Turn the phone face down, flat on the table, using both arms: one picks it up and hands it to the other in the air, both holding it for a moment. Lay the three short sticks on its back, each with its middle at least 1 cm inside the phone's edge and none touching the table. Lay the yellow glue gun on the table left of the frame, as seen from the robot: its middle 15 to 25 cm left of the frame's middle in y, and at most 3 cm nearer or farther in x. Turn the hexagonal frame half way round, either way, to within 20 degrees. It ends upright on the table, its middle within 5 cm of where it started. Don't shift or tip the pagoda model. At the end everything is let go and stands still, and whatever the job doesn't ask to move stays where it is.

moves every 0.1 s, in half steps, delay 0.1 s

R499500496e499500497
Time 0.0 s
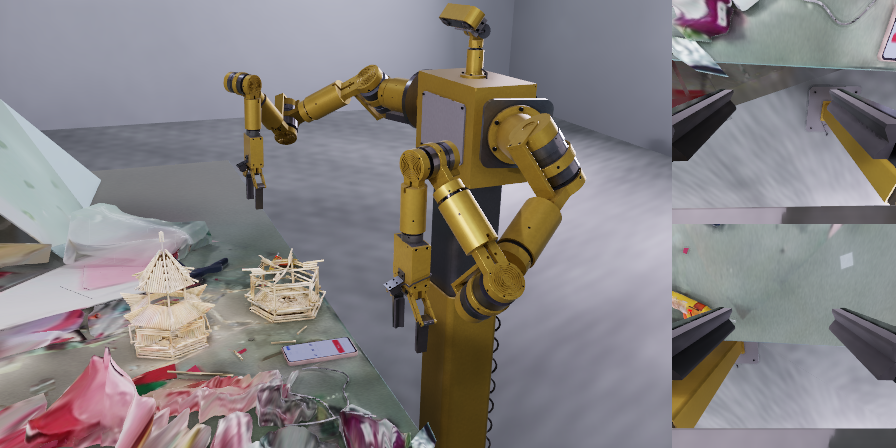C520 R437683796499600499466500594092e460632842 L535685582501600503466498594091e572638554

R498502482498494499500e499500491 L496498499
R497502465494486498500e498504480 L496498499
R500502447491482497500e498504470
R500504428489476496500e496504456
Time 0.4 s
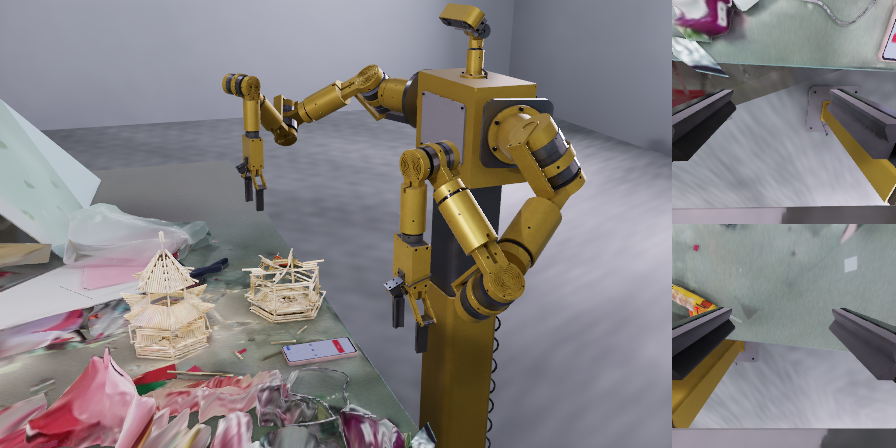C520 R437684791500600497459503591092e460633839 L535685582501600503466498594091e572638554

R502504416489470496500e496502446
R505502402489466496500e497500437
R509500391486460497500e498496427
R514498380486456497500e500494422
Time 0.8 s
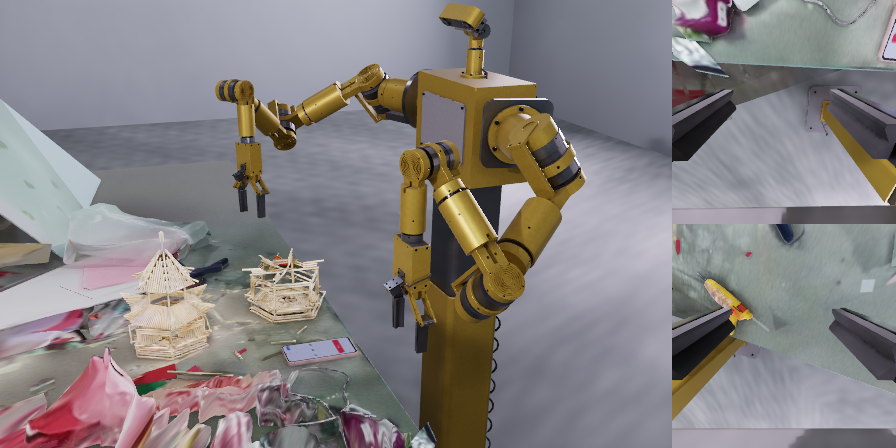C520 R437685772504599489438511578092e459633827 L535685582501600503466498594091e572638554

R518496375487452500500e503488414
R523492373487450502500e506484411
R530490371488448504500e511478408
R535488370489444507500e515472408
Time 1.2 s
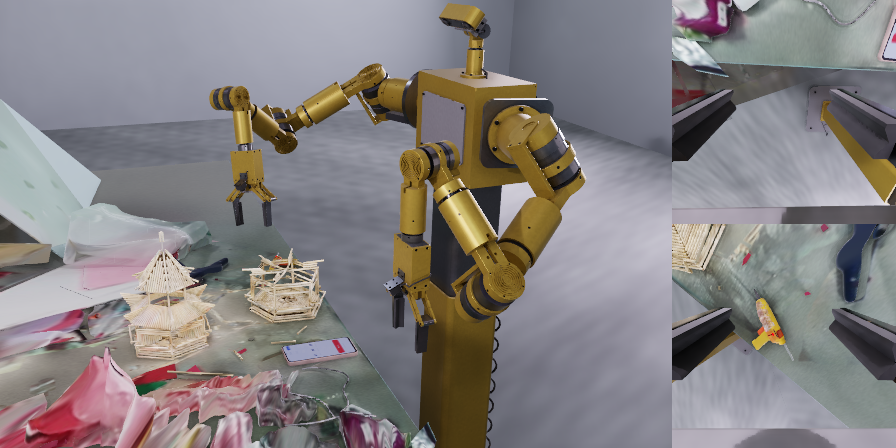C520 R442685746509598483414517549092e460631809 L535685582501600503466498594091e572638554

R541486372491442507500e520466405
R544486380494442511500e524462407
R546484387495442513500e529460411
R547484396495442513500e534458416
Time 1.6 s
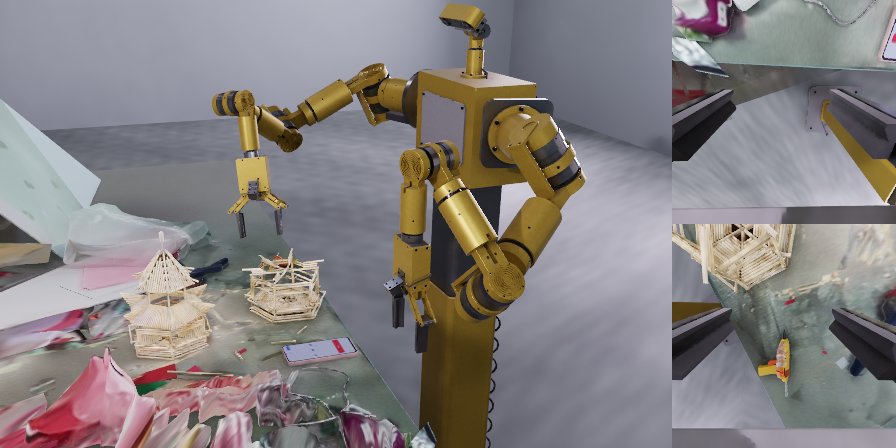C520 R450683721510598482401511506092e465624790 L535685582501600503466498594091e572638554

R548484405497444514500e535456423
R547486415500446517500e538456428
R544486424502448518500e540456435
R540484435500452517500e539460444
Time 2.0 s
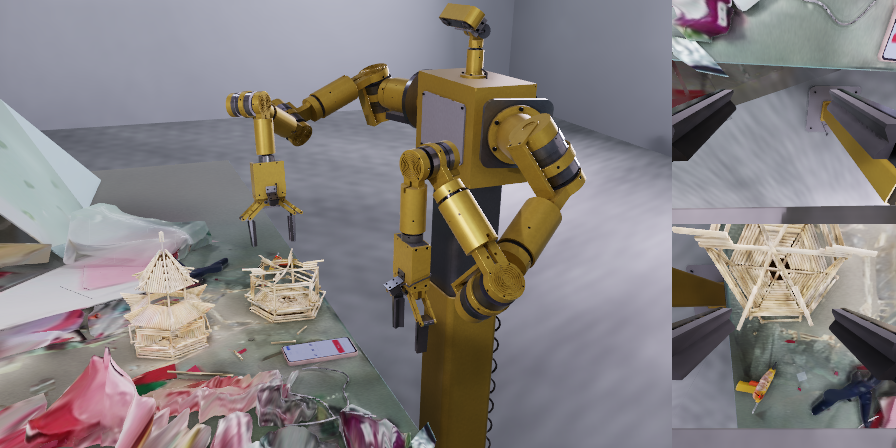C520 R459681702506599485407500464092e472616775 L535685582501600503466498594091e572638554

R534486444501458515500e537466454
R529490455503462516500e536466458
R524490462504468514500e533470467
R519490471502474511500e527476471
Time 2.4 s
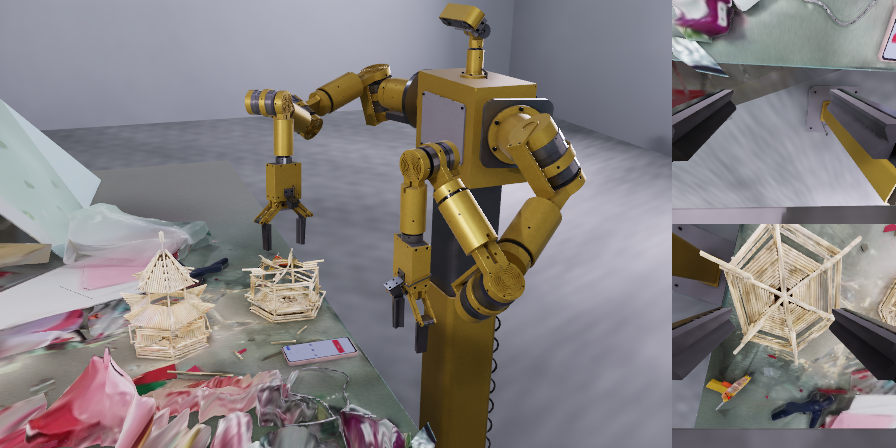C520 R466678690497599488425490434092e480608765 L535685582501600503466498594091e572638554

R513492481502482507500e519484483
R504496489501490504500e510490489
R499500496e503496497
hold
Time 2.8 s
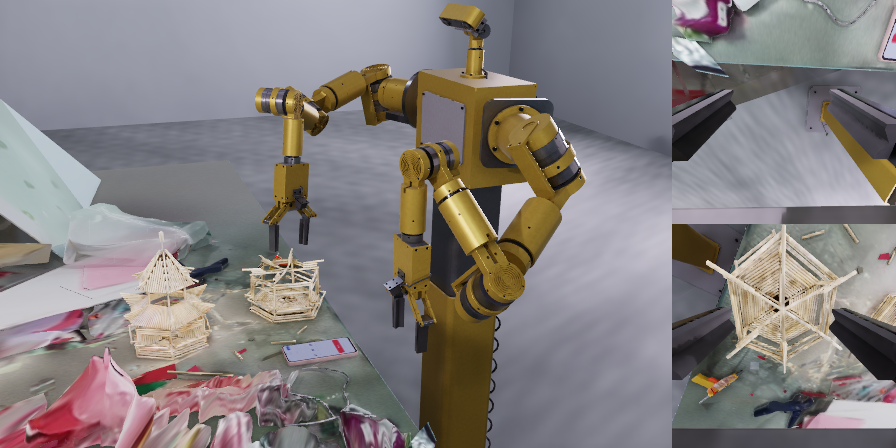C520 R468677688495599488432488428092e484606762 L535685582501600503466498594091e572638554

hold
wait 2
R498512499500500500483
R496524499500500500483
R498528499502500501488
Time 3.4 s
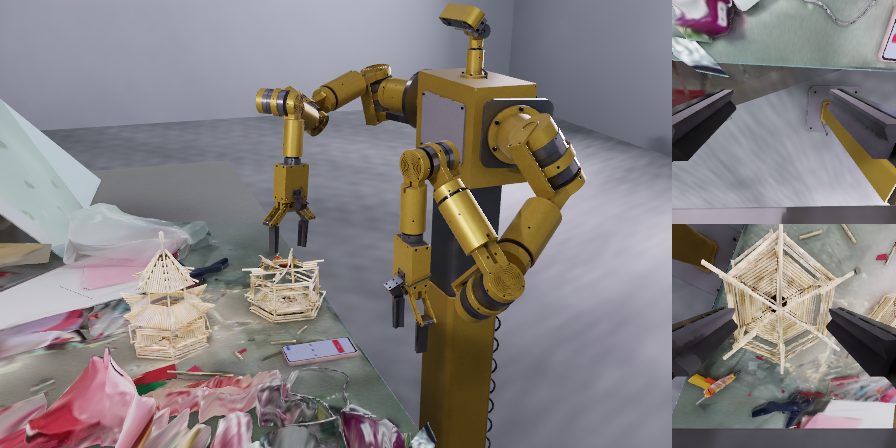C520 R468678687494599488432487428081e484606762 L535685582501600503466498594091e572638554

R498530499
R498530499
R500530500
R497530501
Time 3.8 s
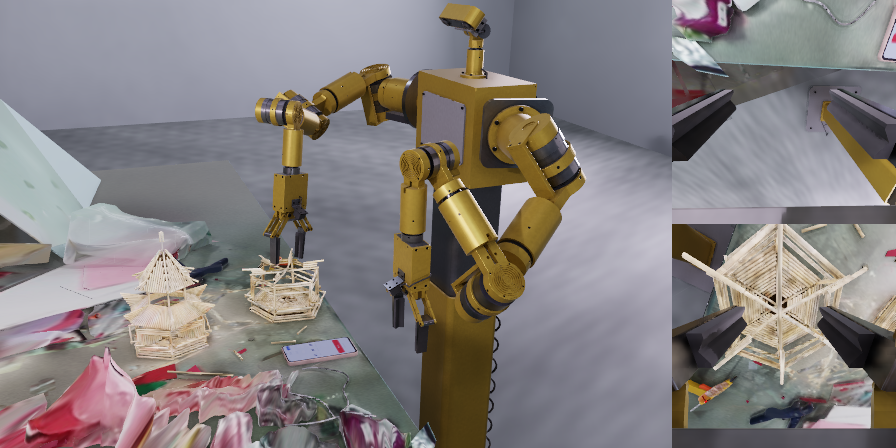C520 R467684687494599488432487428073e484609762 L535685582501600503466498594091e572638554

R497526501
R498524499501500498486
R499528497500500500486
R501530498500502500490
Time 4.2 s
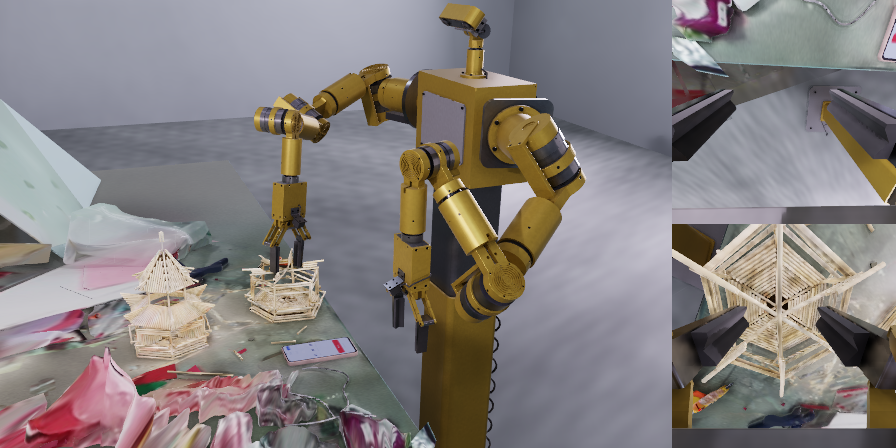C520 R467690686494599488432487428065e485611762 L535685582501600503466498594091e572638554

R500528500
R500514500
R502504501
hold
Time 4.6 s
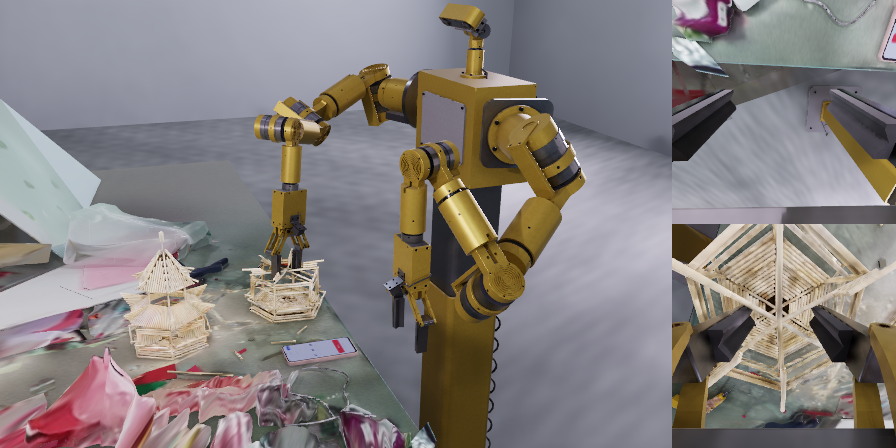C520 R466694686494599488432487428059e485613762 L535685582501600503466498594091e572638554

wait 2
R491500507
R485502514
R481502517
R481500519e479500518
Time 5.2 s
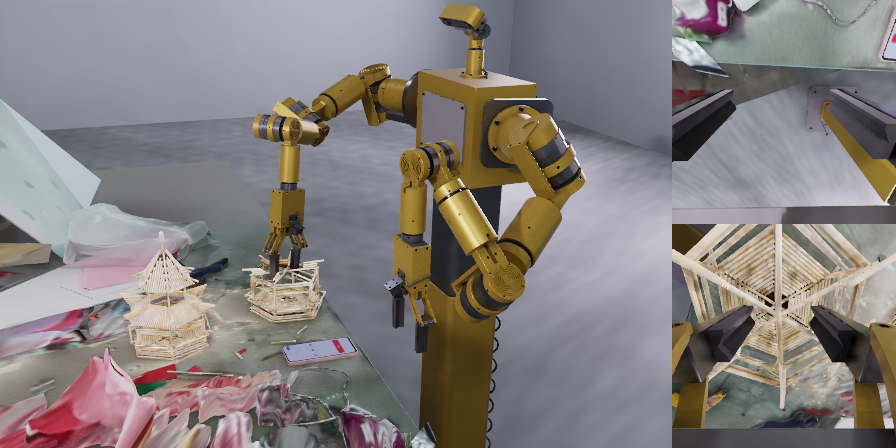C520 R465694687494599488432487428059e484614763 L535685582501600503466498594091e572638554

R486500510498544495500e488500511
R490500505495590490500
R500502500494598487500
R503502499493596489500
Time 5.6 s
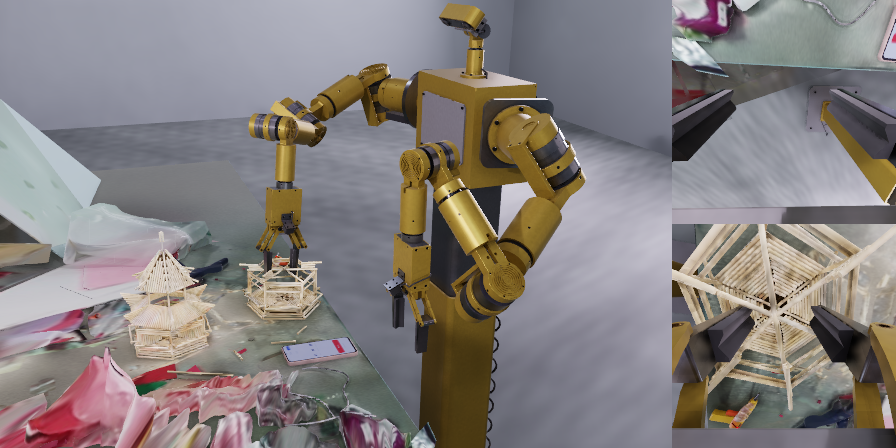C520 R462694689494599488407490465059e482615765 L535685582501600503466498594091e572638554

R503500499495596490500
R503502499494596487500
R504500499494596487500
R502502501494596487500
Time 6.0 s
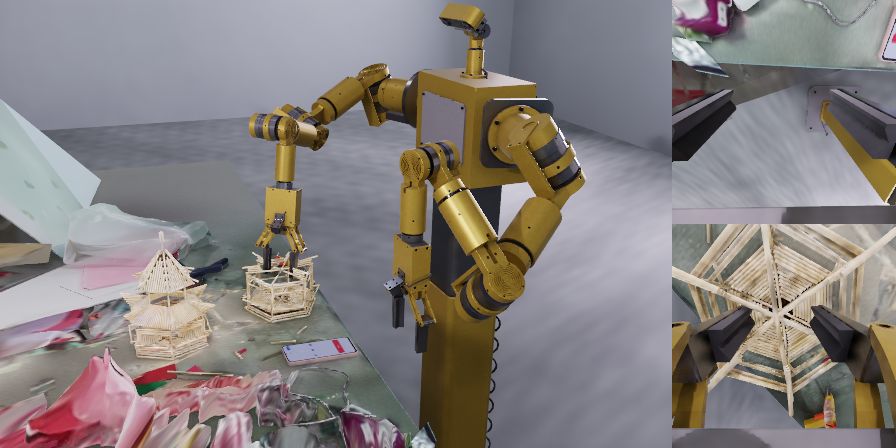C520 R462694689493599488409499541059e484617764 L535685582501600503466498594091e572638554

R503500497494596487500
R503502499494596487500
R504502499494596487500
R504502499494596487500
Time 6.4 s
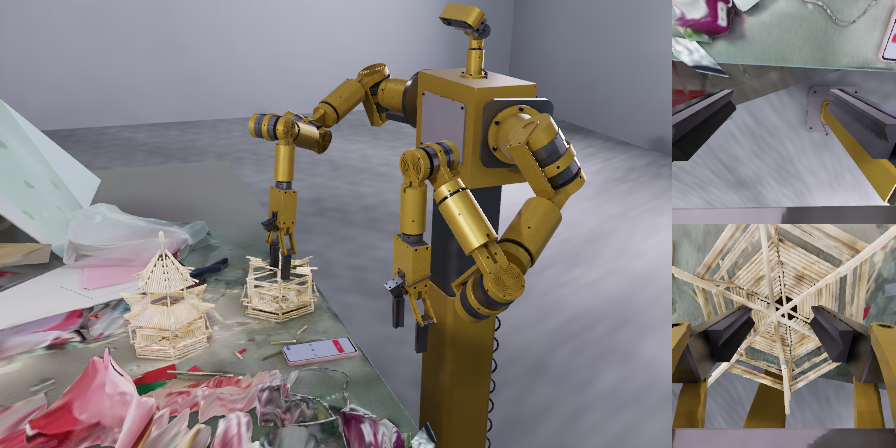C520 R462694690494599488464509593059e486619762 L535685582501600503466498594091e572638554

R505502498496596488500e505502498
R505502498496596488500e505500498
R500498500493598489500
R500498500493598489500
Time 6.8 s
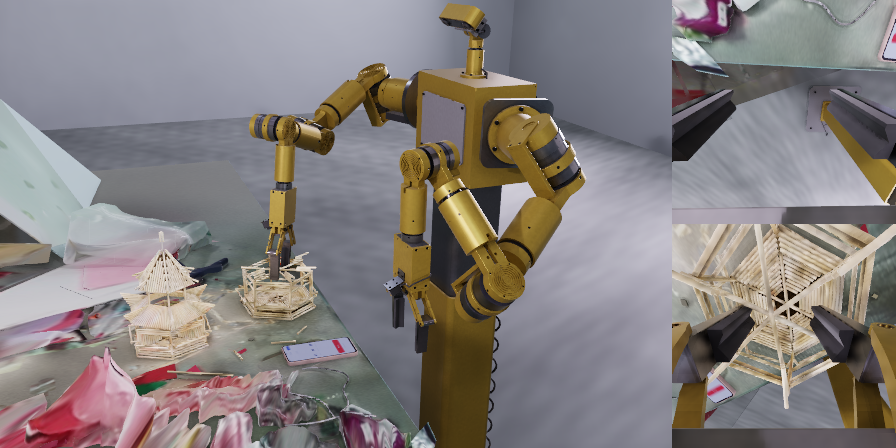C520 R462694690494599489541513591059e488620761 L535685582501600503466498594091e572638554

R504490499496552492510
R506478500499508497510
R501452504500500500508
R502432507
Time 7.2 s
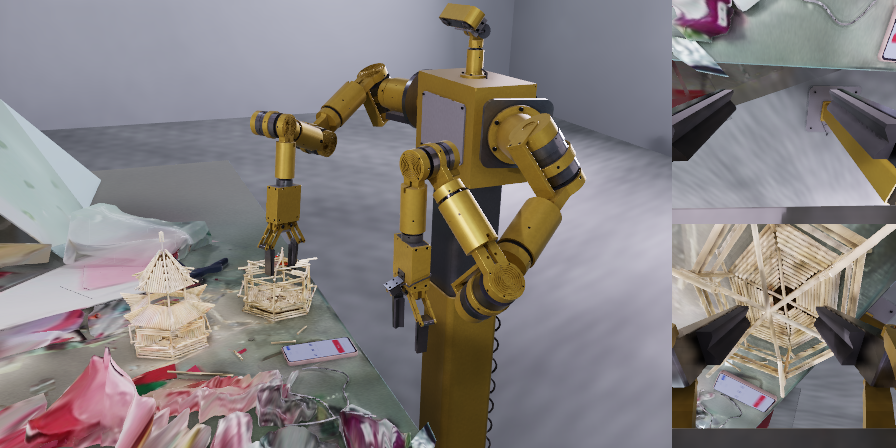C520 R463691691495599489569512572068e489620760 L535685582501600503466498594091e572638554

R501424504e480458502
R501424504e480454502
R494454504
R496486499
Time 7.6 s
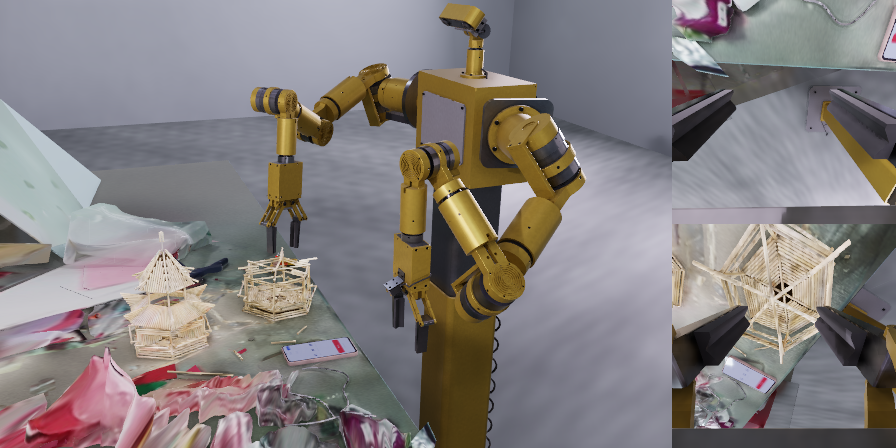C520 R464677692495599489568512572068e487613760 L535685582501600503466498594091e572638554

hold
hold
L492502510e492500504
L472514539506502496500e476500515
L447526573511504493500e456498529
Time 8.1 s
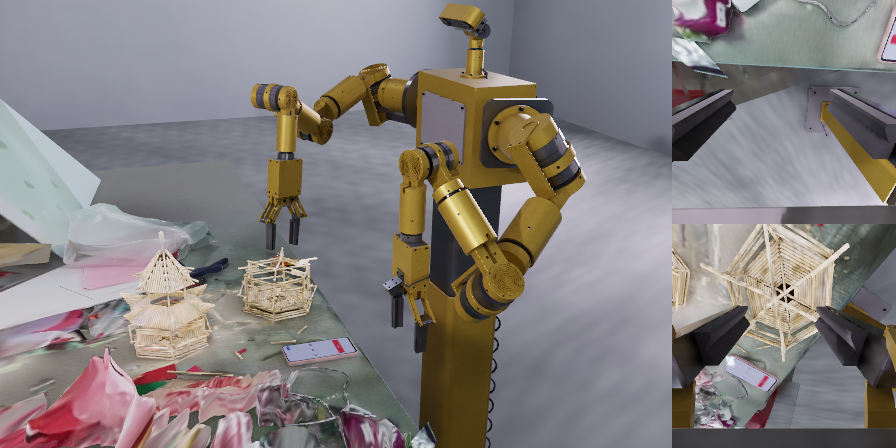C520 R464675692495599488568512572068e487612760 L533686584501600504466497594091e570638555

L425538599511504493500e438496544
L410548612509504493500e424490558
L403554614505506493500e419484569
L397556606497504497500e418478577
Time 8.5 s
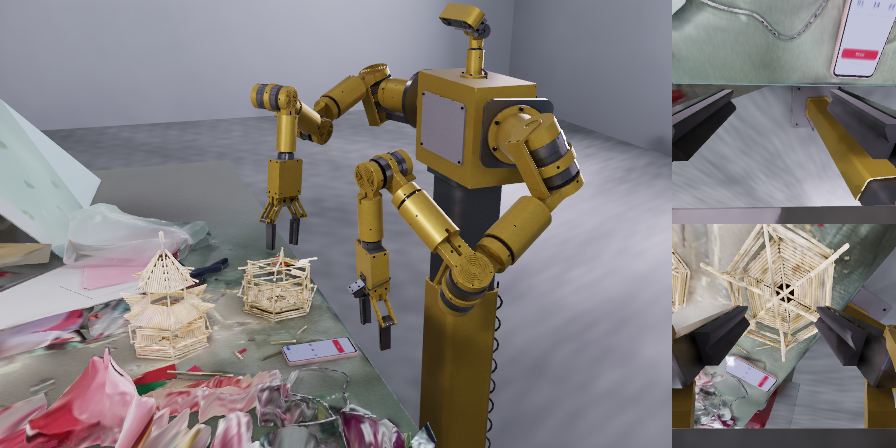C520 R464675692495599488568512572068e487612760 L517695605507599511468492594091e558636565

L395556593490504503500e424474579
L400552575489504507500e435472577
L410542551488502509500e446474568
L429528532488504509500e462478554
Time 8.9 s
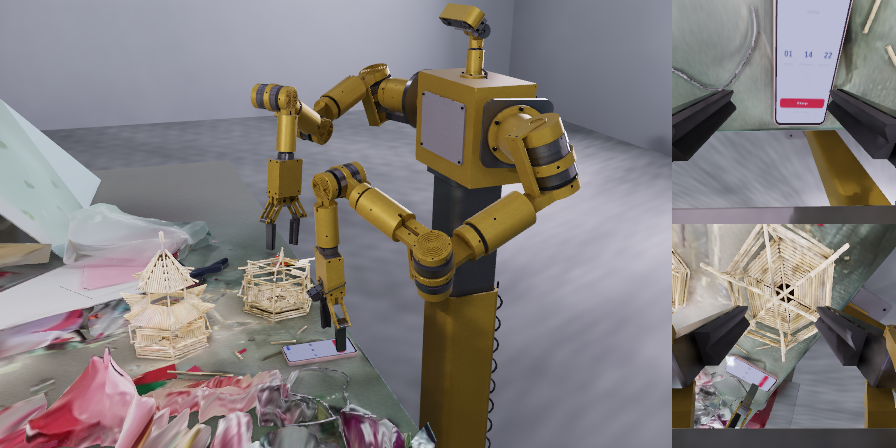C520 R464675692495599488568512572068e487612760 L495707622504600505469496595091e543632580

L457514519492504506500e477484536
L485504505e490492516
hold
hold
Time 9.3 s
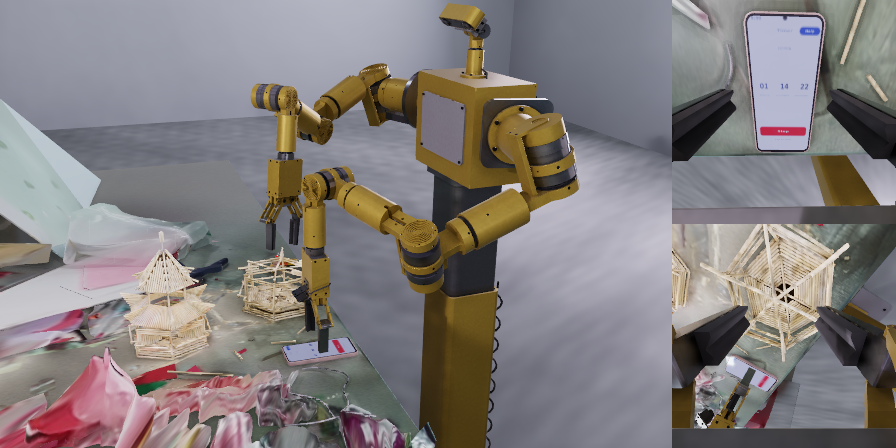C520 R464675692495599488568512572068e487612760 L487709626501600500471500596091e539629586

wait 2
L499512502
L497524503
L497528501500502500500
L499528502
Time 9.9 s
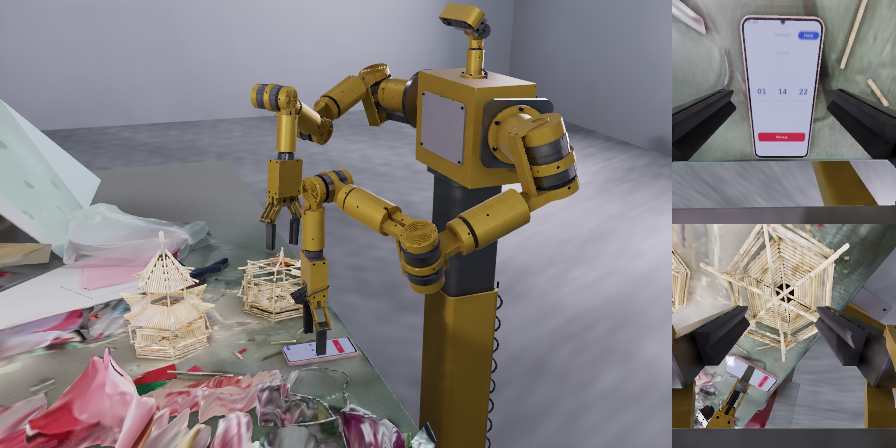C520 R464675692495599488568512572069e487612760 L486712626500600500471500596091e539630587

L502520501
L502514501
L500508500500500500478
L502504501500500500478
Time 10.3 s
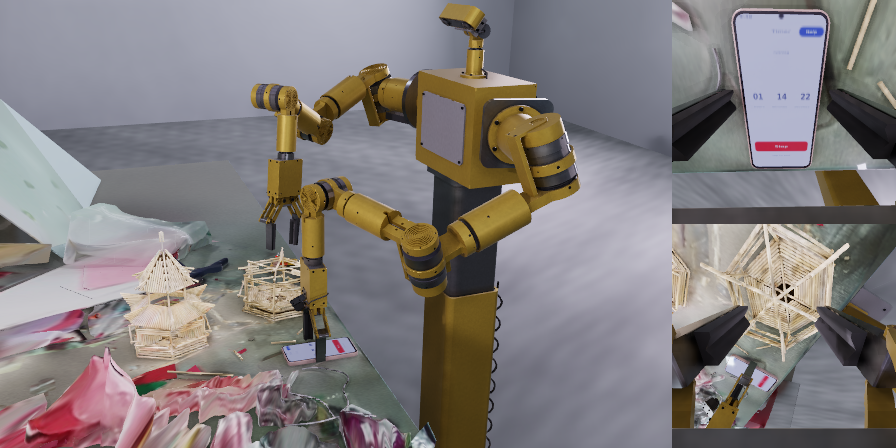C520 R464675692495599488568512572069e487612760 L486716626500600500472500596088e540631587

L502502501501500498486
L500500500501500498492
L500500500500500500491
L501500498500500500491
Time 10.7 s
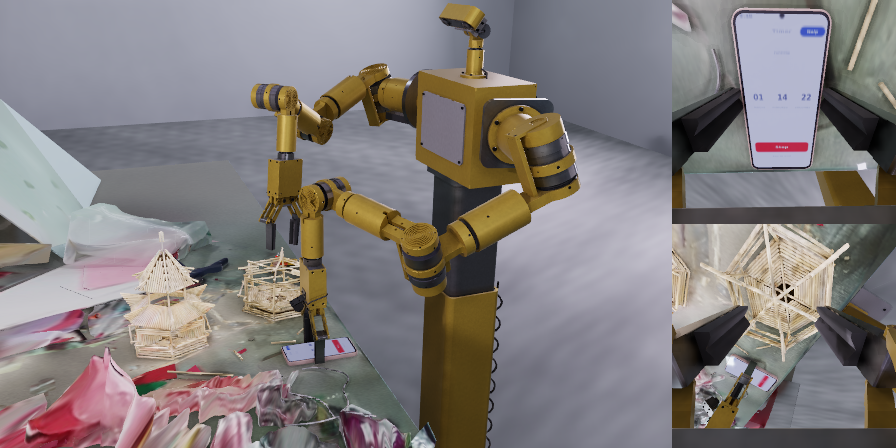C520 R464675692495599488568512572069e487612760 L486716626500600501472500596079e539631587

L502480501
L500460500
L495458507506486500490
L492460510515472501490
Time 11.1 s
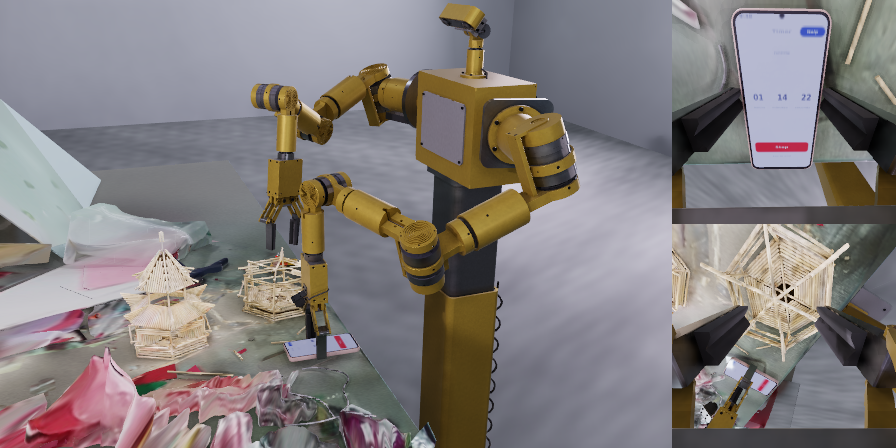C520 R464675692495599488568512572069e487612760 L487712626502600501470500595079e539630587

L495462509518470498490
L493464508516468497490
L493464508517468495490
L494462511517470495490
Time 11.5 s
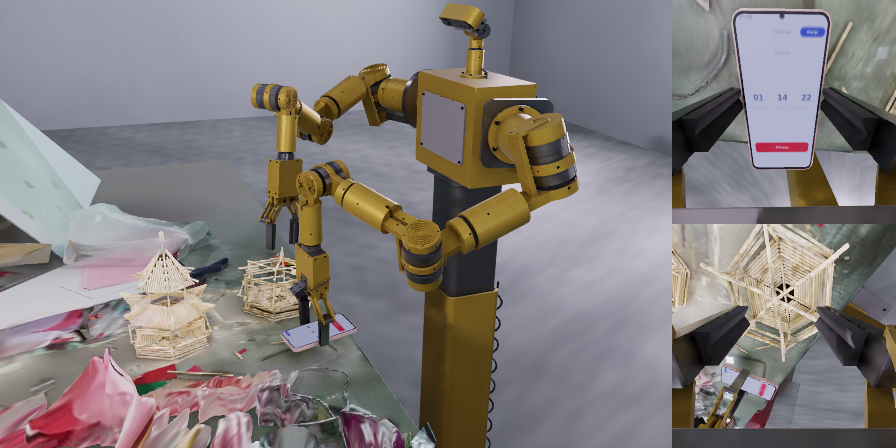C520 R464675692495599488568512572069e487612760 L486704629502599513449490585079e540628583

L492462510517468495490
L494464511517468493490
L495464509518470491490
L492462510518470491490
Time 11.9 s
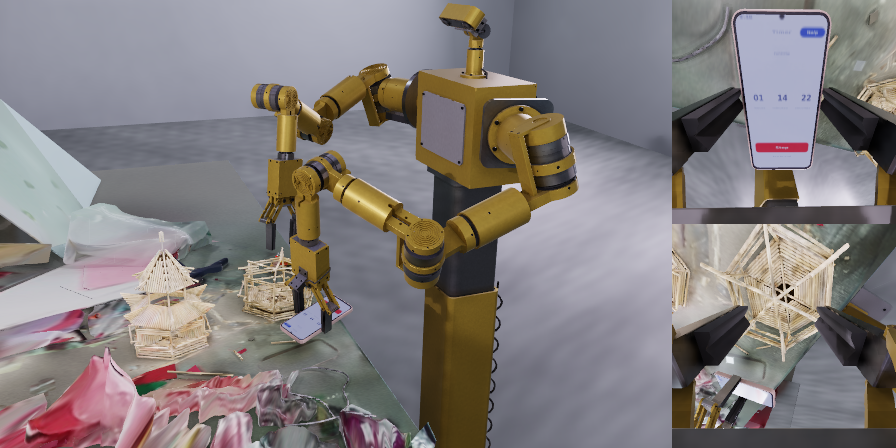C520 R464675692495599488568512572069e487612760 L485697631502596526429483569079e540627580

L492462510517470489490
L494464511517470489490
L494464511517470487490
L494464511515472486490
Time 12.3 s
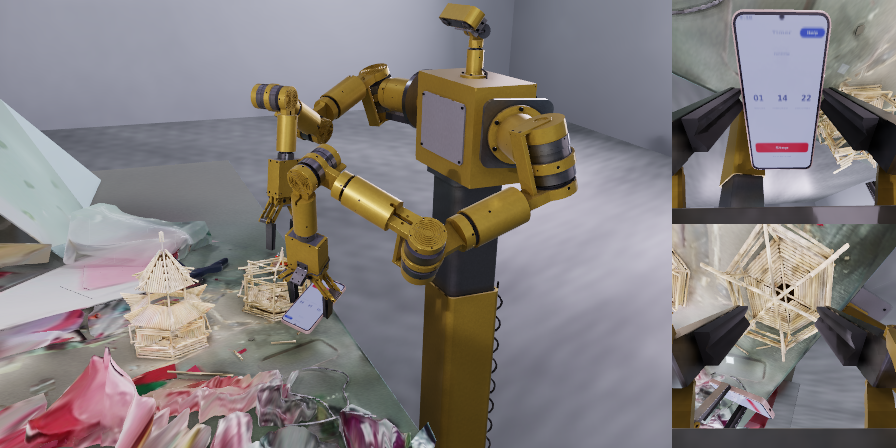C520 R464675692495599488568512572069e487612760 L484689634503592539414483548079e541625578

L492462512515472486490
L494462511516472484490
L494464511516472484490
L493464513516472484490
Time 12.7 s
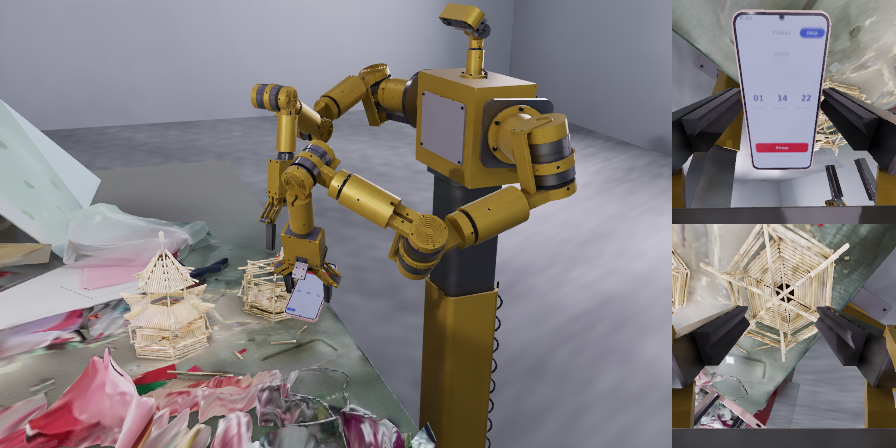C520 R464675692495599488568512572069e487612760 L483682637504586550404489526079e540623577

L494464511517474483490
L494462511517474481490
L495478507510486489490
L497494501
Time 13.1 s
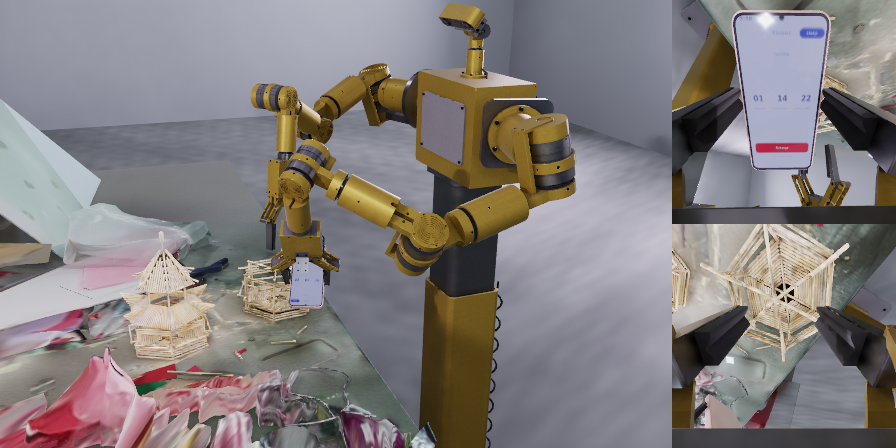C520 R464675692495599488568512572069e487612760 L482675639504579561400501506079e541622576

hold
hold
hold
R492500487494496504500e496508505
R472500452481486512500e490526516
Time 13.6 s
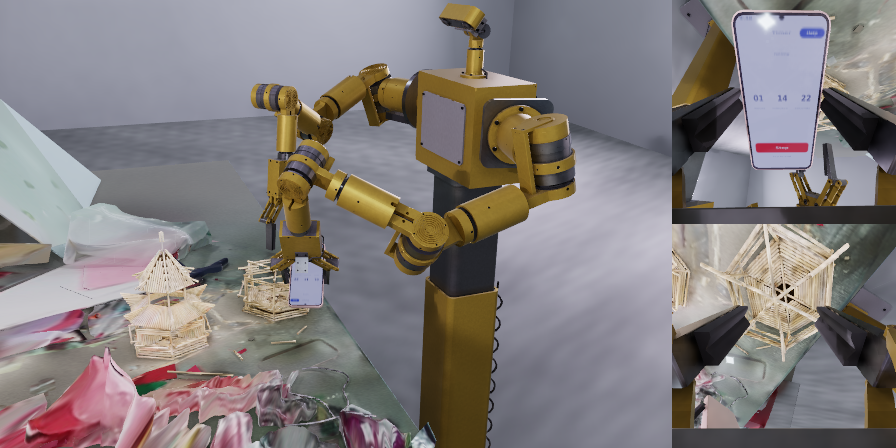C520 R463675691494599487568513572069e486613760 L482675639504579561400501506079e540622576

R458496413467476522500e482544528
R467486389457466527500e477562543
R494474379449456531500e474572555
R537466388447452530500e476578564
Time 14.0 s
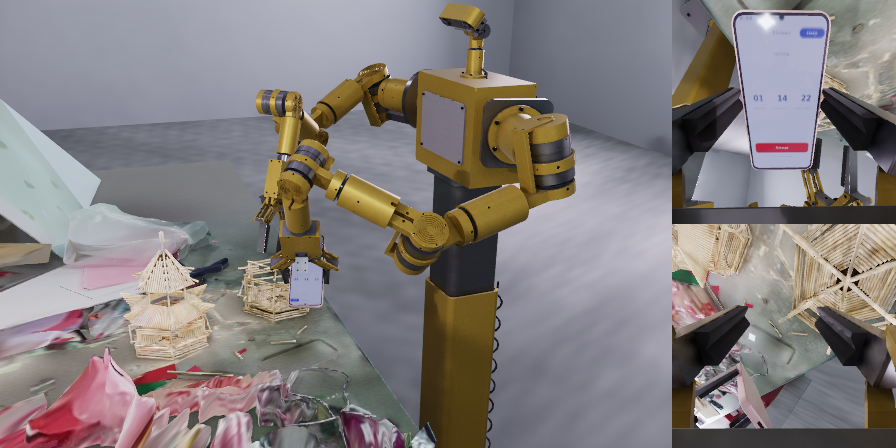C520 R458671669484589457546545577069e483622767 L482674639504579561400501506079e540622576

R579462413453450526500e481574565
R605468443461454520500e488562559
R605472467468464512500e493548550
R572484489481478506500e495530532
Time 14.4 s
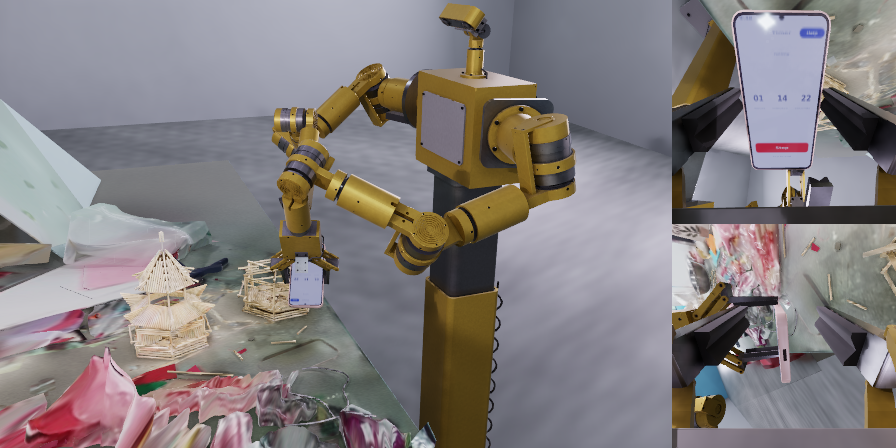C520 R476662651492565425509576565069e479635778 L482674639504579561400501506079e540622576

R525500502495492502500e498512512
R504502501
hold
hold
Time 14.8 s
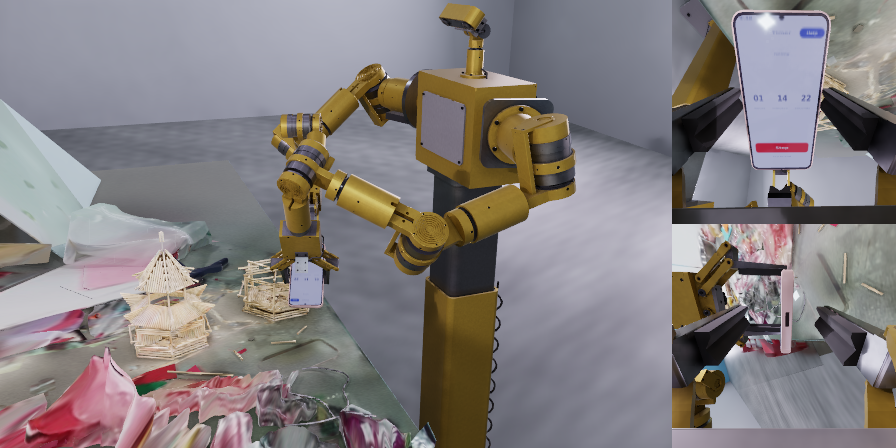C520 R482661650496561421504579561069e479639782 L482674639504579561400501506079e540622576

hold
R499502502500500500460
R499504502500500500460
R499504502500500500467
R501504504500500500486
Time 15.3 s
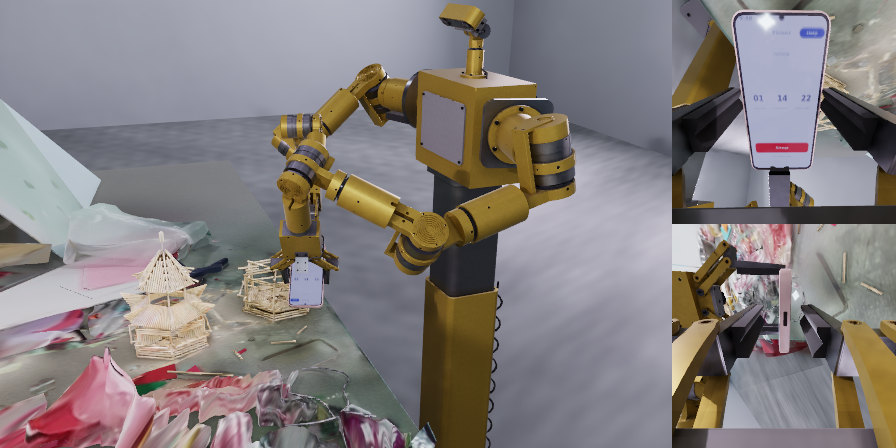C520 R482661651496561421504579561025e479639782 L482674639504579561400501506079e540622576

R499502504
R499502502500500500476
R500502500500500500476
R500500500500500500487
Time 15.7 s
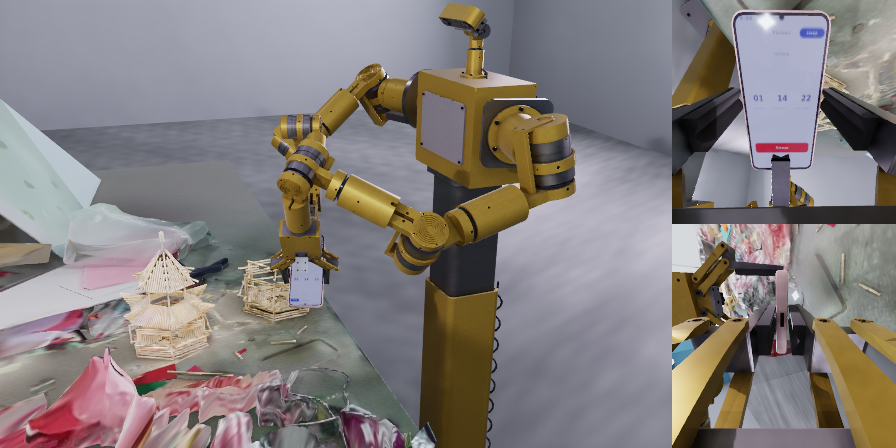C520 R482662651496561421504579561012e479640783 L482674639504579561400501506079e540622576

R500500500500500500490
R500500500500500500491
R500500500500500500491
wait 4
L500500500500500500514
L500500500500500500514
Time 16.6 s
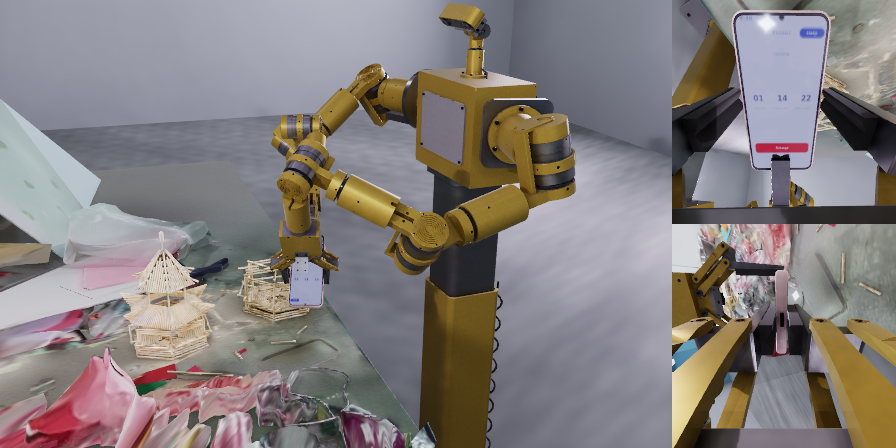C520 R482661651496561421504579561010e479640783 L482674639504579561400501506079e540622576

L500500500500498500511
hold
hold
hold
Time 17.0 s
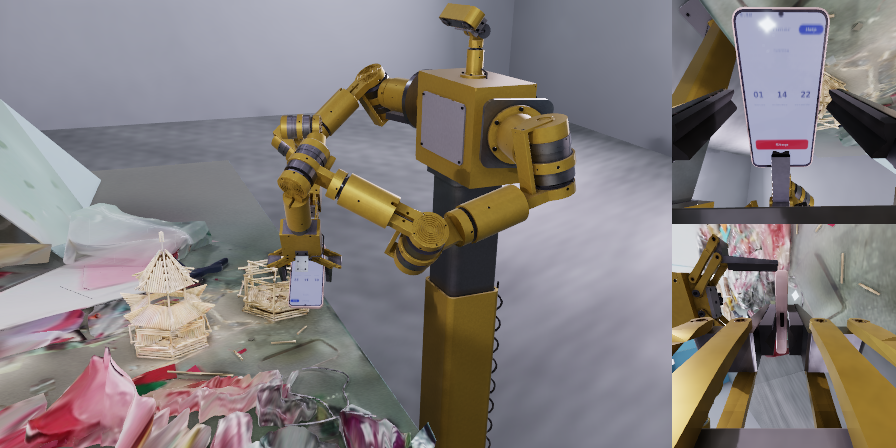C520 R482662651496562421504579561010e479640783 L482674639504579561400500506090e540621576

hold
L498474480
L497448461
L493462472
L494488492
